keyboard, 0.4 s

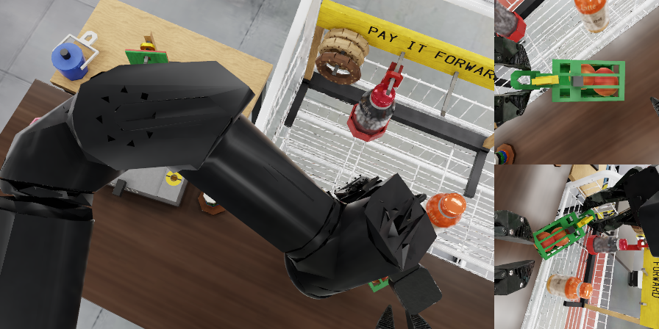R 232 845 21, 5 50 87, 100 0 -6, 25. L 161 842 179, 5 97 26, -87 17 -46, 26. Camera 985, 0 96 29, 100 0 0

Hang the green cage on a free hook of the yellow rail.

L> d61 r67 w51 i18 e22 j3 x14
